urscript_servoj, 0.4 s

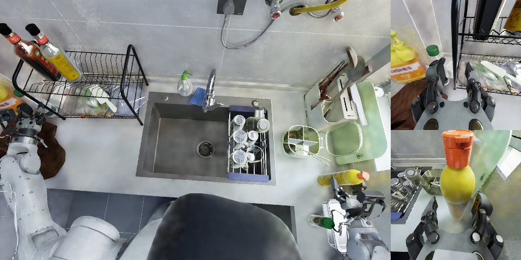R joints -127 -39 126 -99 -35 -27 0, 410 -499 145, 95 23 -21, 23 -97 -1, 84. L joints 111 -52 -142 -79 43 -24 -4, 334 765 203, 92 38 -8, 38 -92 0, 43. Camera 185 38 931, 31 9 -95, 28 -96 0
servoj([-2.2227, -0.6765, 2.2036, -1.7333, -0.6053, -0.4676, -0.0065]) # right
rq_move(77) # right
servoj([1.9355, -0.9042, -2.4703, -1.3717, 0.7502, -0.4213, -0.0651]) # left
rq_move(164) # left

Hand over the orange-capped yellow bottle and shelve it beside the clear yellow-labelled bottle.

servoj([-2.1508, -0.6501, 2.1499, -1.7137, -0.6015, -0.4445, 0.0184]) # right
rq_move(78) # right
servoj([1.9890, -0.9474, -2.5146, -1.4328, 0.7465, -0.4281, -0.0728]) # left
rq_move(163) # left
